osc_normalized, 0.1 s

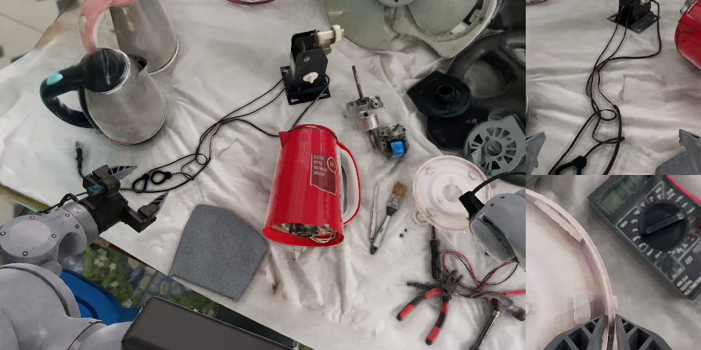R 414 -365 79, 27 -20 -94, -61 -79 0, 6. L 249 284 160, 77 -25 -59, -30 -95 1, 83. Camera 97 -5 942, 30 11 -95, 34 -94 0

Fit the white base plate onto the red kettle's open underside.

[0.001, -0.001, 0.011, 0.000, 0.000, 0.000, 1.00, 0.000, 0.000, 0.000, 0.000, 0.000, 0.000, -1.00]
